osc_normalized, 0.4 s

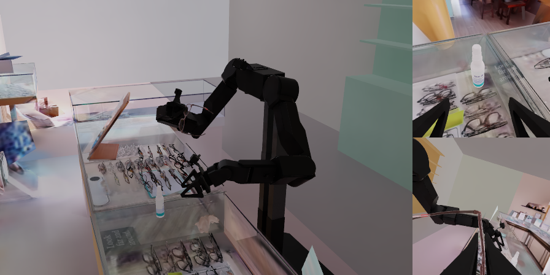R 475 -8 486, -20 93 32, 94 8 34, 8. L 627 391 306, 84 -31 -45, -35 -94 -1, 75. Base. Camera 1083 1690 1010, -36 -87 -34, -92 39 0

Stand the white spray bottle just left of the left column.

[0.000, 0.000, 0.000, 0.000, 0.000, 0.000, 1.00, 0.042, 0.015, -0.044, 0.010, 0.028, 0.059, -0.48, 0.000, 0.000, 0.000]
